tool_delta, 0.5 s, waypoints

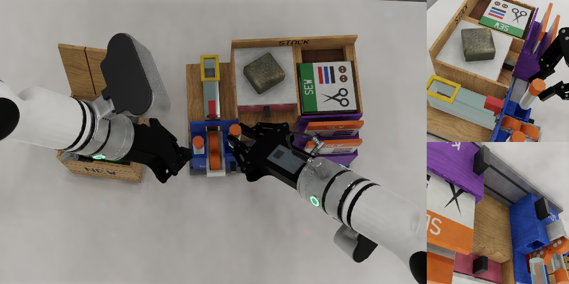R 38 747 226, -60 58 55, -68 0 -74, 16. L -41 748 199, 53 84 6, 36 -16 -92, 0. Camera 905, 0 96 28, 100 0 0

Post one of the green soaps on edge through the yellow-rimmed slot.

R509503510500499501484 L500500500500500500500
